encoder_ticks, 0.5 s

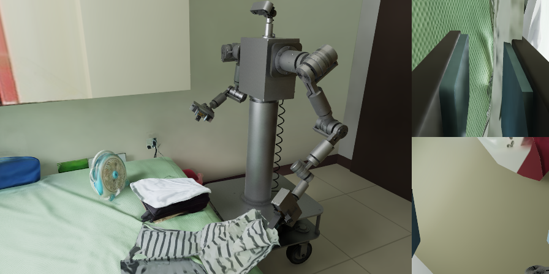R joints 88 -71 63 74 -47 54 21, 290 -199 433, 38 92 5, -76 34 -55, 55. L joints -53 -93 91 -83 -58 -23 -33, 235 520 144, 80 31 -51, 53 3 85, 12. Camera 855 1408 923, -33 -88 -34, -94 35 0
3045,1240,2761,2889,1515,2658,2282,55,1446,995,3086,1108,1388,1792,1669,12

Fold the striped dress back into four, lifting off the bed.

3045,1240,2761,2889,1515,2658,2282,55,1434,902,2955,1014,1393,1950,1766,0
